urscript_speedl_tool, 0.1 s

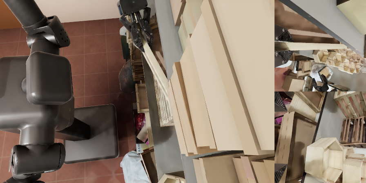R -33 894 -199, 72 57 39, 47 1 -88, 103. L 27 486 329, 32 65 -69, -91 2 -41, 16. Camera 950, 0 94 33, 100 0 0

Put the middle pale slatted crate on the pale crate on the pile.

speedl(in_tool([0.000, 0.000, 0.000, 0.00, 0.00, 0.00]), a=5) # right
rq_move(0) # right
speedl(in_tool([-0.025, -0.017, 0.039, 0.01, 0.04, -0.14]), a=5) # left
rq_move(255) # left
